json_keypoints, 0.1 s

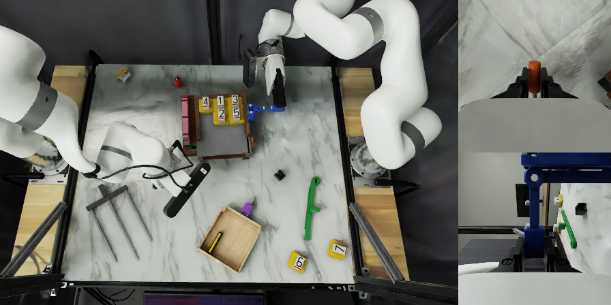R 146 -221 131, -100 -10 0, 0 1 -100, 22. L -75 125 50, 0 0 -100, 79 -62 0, 15. Camera -317 -66 991, 33 1 -94, 1 -100 0
{"right": {"points": [265.1, -209.7, 131.7, 145.7, -221.2, 152.4, 145.7, -220.9, 110.5]}, "left": {"points": [-74.8, 124.8, 170.3, -61.3, 114.1, 50.3, -88.5, 135.3, 50.3]}}

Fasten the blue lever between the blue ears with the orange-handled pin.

{"right": {"points": [264.5, -202.3, 131.4, 145.1, -213.9, 150.6, 145.1, -213.6, 112.4]}, "left": {"points": [-74.7, 124.9, 170.2, -66.9, 118.5, 50.2, -82.7, 130.9, 50.2]}}
